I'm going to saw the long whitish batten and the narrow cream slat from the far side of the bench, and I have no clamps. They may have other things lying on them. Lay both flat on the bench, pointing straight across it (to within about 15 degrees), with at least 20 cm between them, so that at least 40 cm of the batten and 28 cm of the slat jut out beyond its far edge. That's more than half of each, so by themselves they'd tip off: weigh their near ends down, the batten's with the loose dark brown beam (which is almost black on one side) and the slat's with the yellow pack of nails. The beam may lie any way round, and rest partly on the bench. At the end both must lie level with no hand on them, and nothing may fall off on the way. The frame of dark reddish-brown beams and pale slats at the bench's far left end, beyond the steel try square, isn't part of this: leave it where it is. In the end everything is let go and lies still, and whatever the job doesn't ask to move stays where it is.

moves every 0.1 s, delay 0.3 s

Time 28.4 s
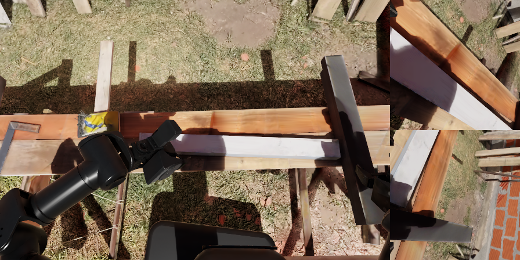C571 R621707306468559574592501540105e618721211 L494737323557573537553502415105e401686250

L559502500498523502500e549502535
L555503501499522502500e550502529
L544503500499517501500
L533503501499512501500
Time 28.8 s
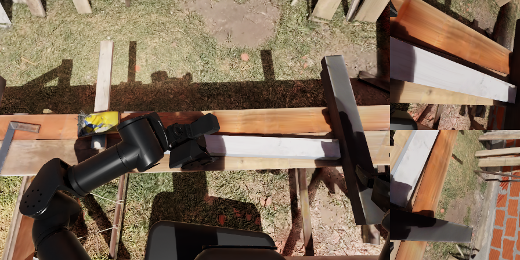C571 R621707306468559574592501540105e618721211 L520736323565574514520501402105e418687268

L515503502499506501500
L505502501
L499502501
hold
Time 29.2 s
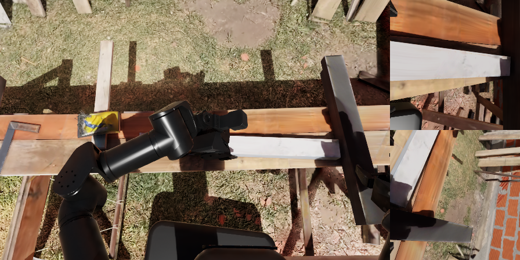C571 R621707306468559574592501540105e618721211 L536736323566575498498499400105e433687276

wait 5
L502507500501500504500
L503515500501500508500
L504521500501500509500
L503524501501500508500
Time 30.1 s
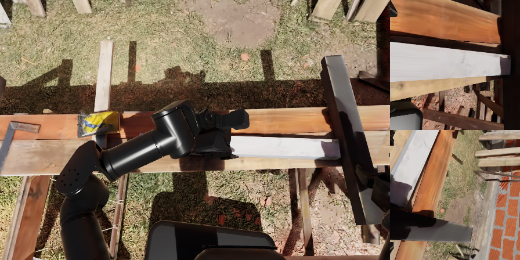C571 R621707306468559574592501540105e618721211 L537737324565576497497499400105e435686277

L502522501500499505500
L501519501
L500516501
L501513499
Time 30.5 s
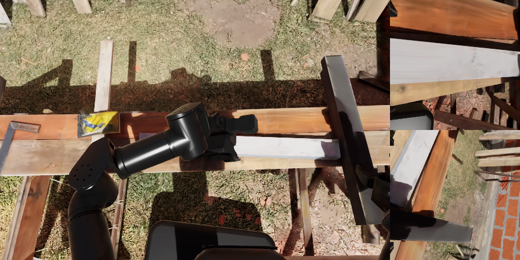C571 R621707306468559574592501540105e618721211 L539746323556583498496500400105e441686279

L501507500500500500460
L500503500500500500460
L500501500500500500460
L499501500500500500460
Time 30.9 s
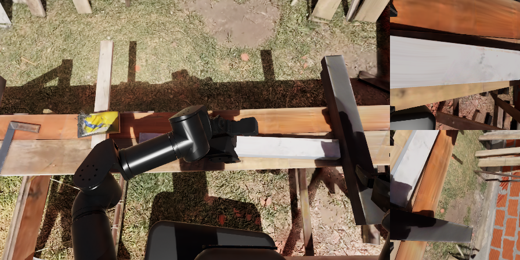C571 R621707306468559574592501540105e618721211 L539750324556583498497500400101e442688279

L499501500500500500460
L499501500500500500460
L499501500500500500460
L500501500500500500460
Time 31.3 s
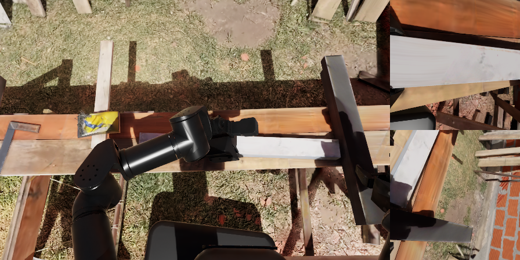C571 R621707306468559574592501540105e618721211 L539750324556583498497500400063e443688279

L500493500
L500485500
L500476500
L503469502
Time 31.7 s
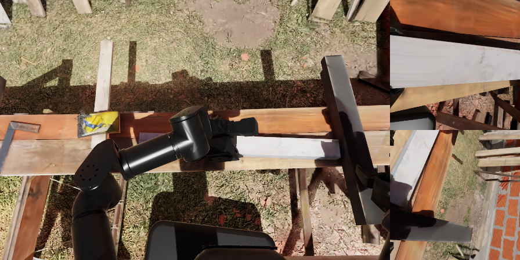C571 R621707306468559574592501540105e618721211 L539750324556583498496500400063e442688279

L504475503e500496501
L504486503e501501500
L504493501
L504494500
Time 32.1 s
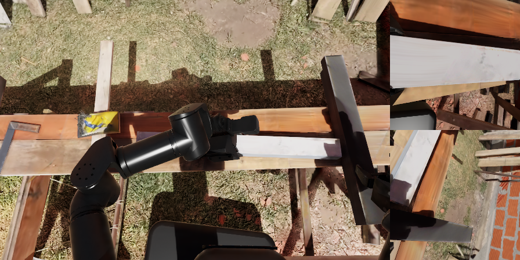C571 R621707306468559574592501540105e618721211 L538744323555584497497499400063e442685280

L503493501
L503493501
L503495501
L502497501
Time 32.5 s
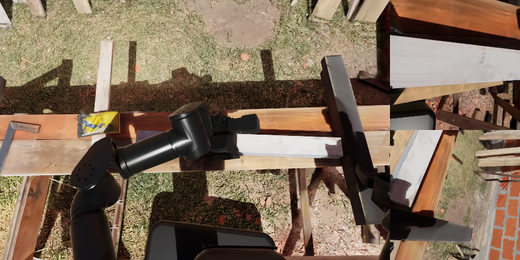C571 R621707306468559574592501540105e618721211 L538743323555584498497499400063e442686280

L501497501
L500498501
hold
hold
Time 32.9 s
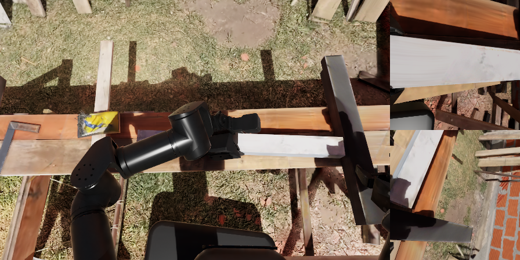C571 R621707306468559574592501540105e618721211 L539742323556583498496500400063e442686280

hold
R504505509500503500500 L494499508500494500490
R508511519500506499500 L489499515500489500490
R512522533499510499500 L481498525500482500490
R515529543498513500500 L477498529500478500490
R514535547498514500500 L474498532500475500490
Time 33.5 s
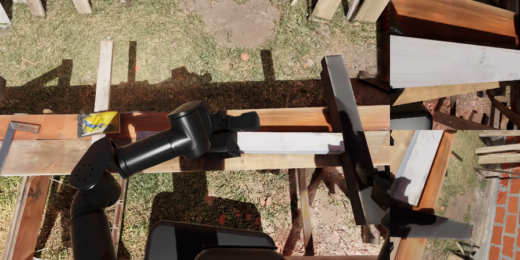C571 R623708309471559575593500536105e617722213 L538741326556583501502500400063e442686279

R514537547499514500500 L475498531499476499490
R509531538500510500500 L477498530499476499490
R506524529500507501500 L477498531500476499490
R503512515500504501500 L477499530499476499490
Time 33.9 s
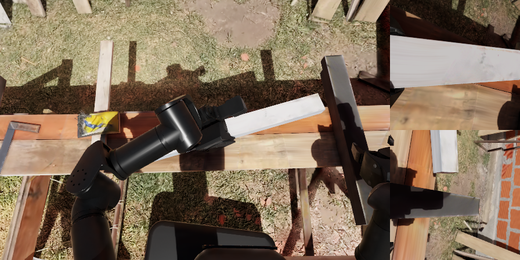C571 R630720325488561578599498517105e611725223 L528741338552583519533501406063e441690278

R499504505 L476500530499476499490
L477500529499476499490
L477501528499476499490e516506499
L477502528499476499490e516502501
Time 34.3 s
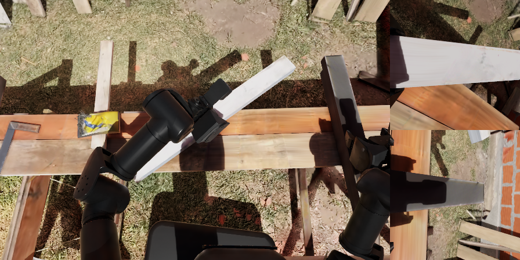C571 R632728334495561579600499508105e604727230 L517740351542583536563501423063e445696276

L476503529499476499490
Re495501504 L478503528499476499490
Re495501504 L479504527499477499490
R499500502 L478504527499477499490
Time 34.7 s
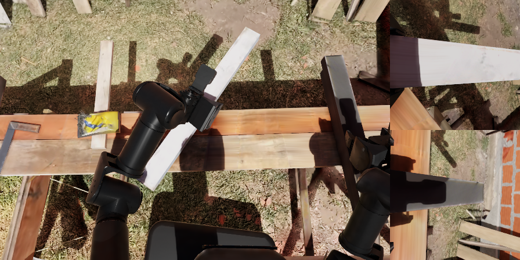C571 R632728334495561579600499508105e603727230 L507739363528583549586501449063e452699276

L478504527499476499490e509488507
L481505525500479499490e502485508
L481509523500482501490
L487518513499489502490
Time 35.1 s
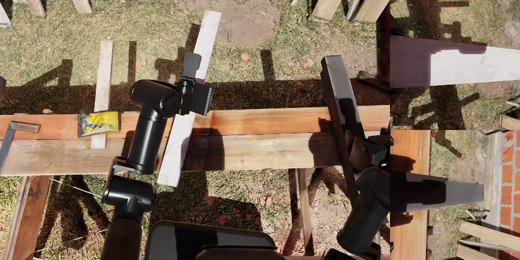C571 R632728335495561579600499508105e602728231 L497741374510583555598500481063e460698277

L496522505499495501490
L501520500
L501515500
L501508499
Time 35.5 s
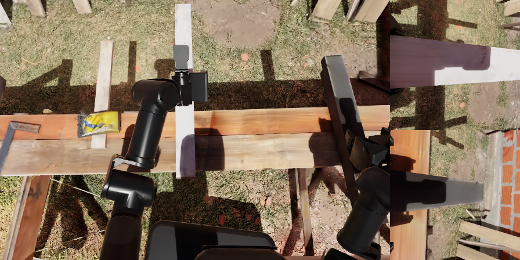C571 R632728335495561579600499508105e602728231 L490745382499583556600499504063e461693279

L500504499e495500500
Le495499501
hold
hold
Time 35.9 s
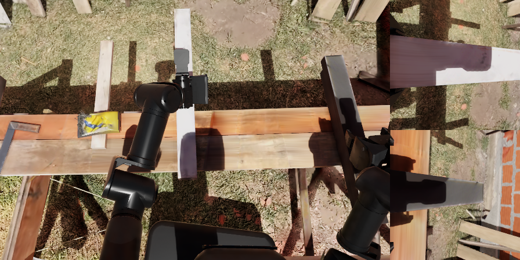C571 R632728335495561579600499508105e602728231 L491750382499584555600499504063e462694279

hold
hold
hold
hold
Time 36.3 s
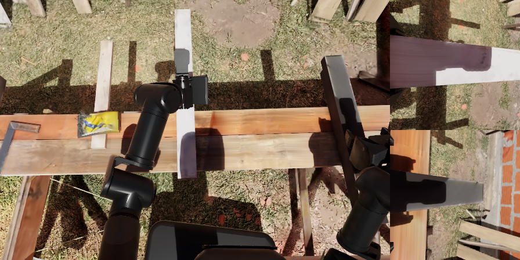C571 R632728335495561579600499508105e602728231 L490751382498583555600500504063e461693279

hold
hold
R499508501497500500500
R499515503495500500500
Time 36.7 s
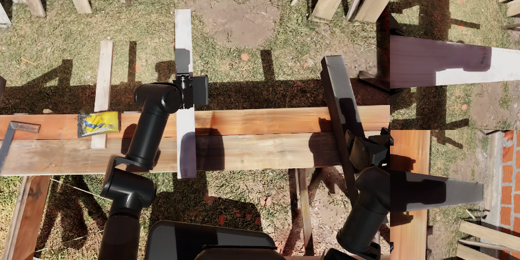C571 R632728335495561579600499508105e602728231 L490750382498583555600500504063e461693279

R499521504495500501500
R499523504496500501500
R499522504
R498519503
R500515502
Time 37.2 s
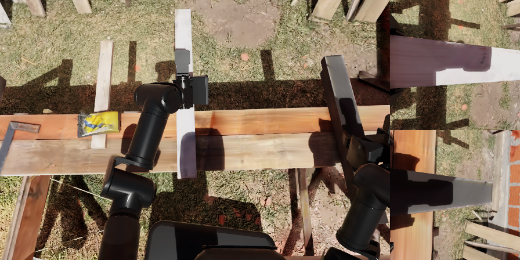C571 R632734336495566575600499508105e602728232 L490750382498583555600500504063e461693279

R501512500
R501506499499501500460
R501503499499500500460
R501501500500500500460
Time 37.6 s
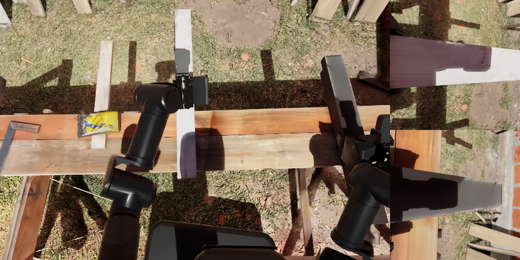C571 R631741337494566575600500508105e599729232 L490750382498583555600500504063e461693279

R501500500500500500460
R501500499500501500460
R501500499500501500460
R501500499500500500460
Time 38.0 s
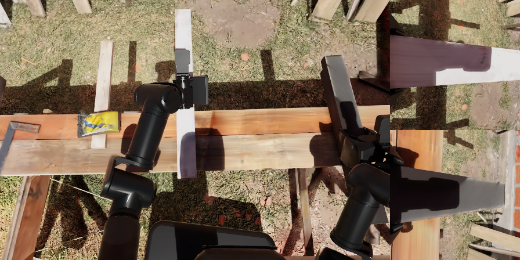C571 R631742337494567574600500508069e599729231 L490750382498583555600500504063e461693279

R501493500
R501486500
R501475501
R501463503
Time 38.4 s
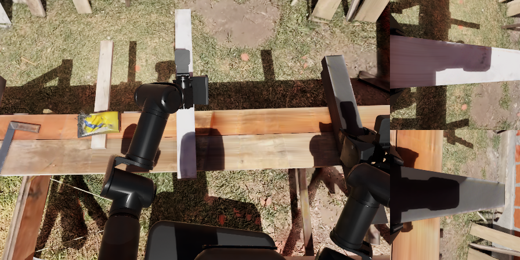C571 R631742337494567574600500508069e599729232 L490750382498583555600500504063e461693279

R501458506504499498490
R502459507504499497490
R501472505503499497490
R501481505503499497490
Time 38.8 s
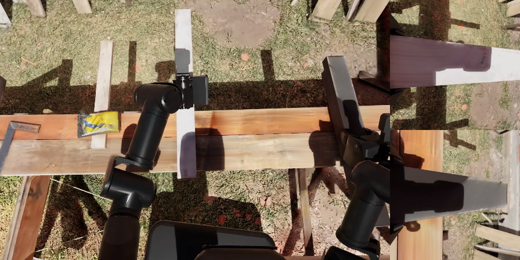C571 R631736336493569572600503507069e604726233 L490750382498583555600500504063e461693279

R501487504503500498490
R501487504503500499490
R501487504504500499490
R501486504504499498490
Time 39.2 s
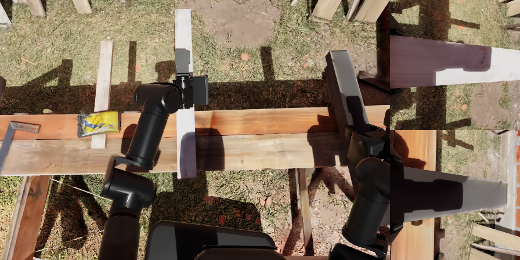C571 R631732336493569572600502508069e607724235 L490750382498583555600500504063e461693279

R502490503503499498490
R502494502
R501497501
R501498500
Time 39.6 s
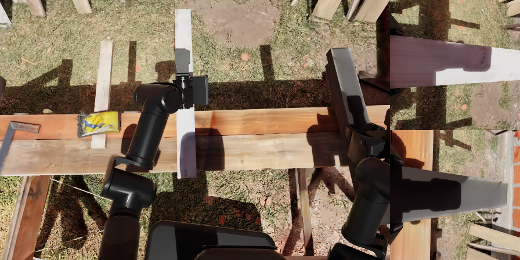C571 R631730337494568573600501508069e606724235 L490750382498583555600500504063e461693279

hold
hold
hold
hold
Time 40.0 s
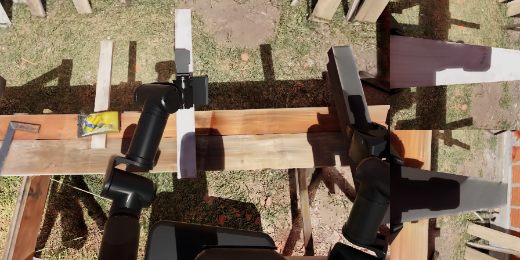C571 R632729337494567574600500508069e607724235 L490750382498583555600500504063e461693279

R491501497499495501490
R482501494499489501490
R471501490500482500490
R465503486500478500490
R462504483500477501490
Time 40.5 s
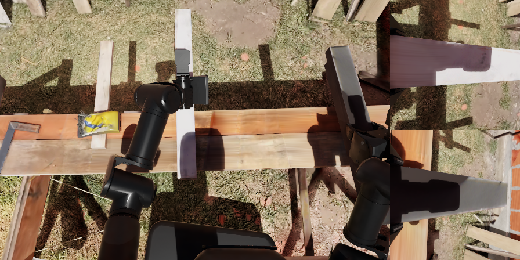C571 R629728336490567574599501513069e608724234 L490750382498583555600500504063e461693279

R465505483499477500490
R465504483499477500490
R464504484499477500490e503500489
R462505484499477501490e503499491
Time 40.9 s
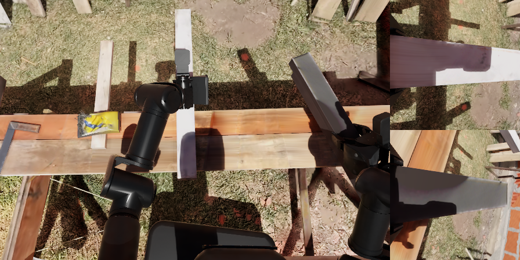C571 R613728330464566566588501547069e611724226 L490750382498583555600500504063e461693279

R462505484499477501490
R462505484499477501490
R461505484499476502490
R458505485499476502490e514490500
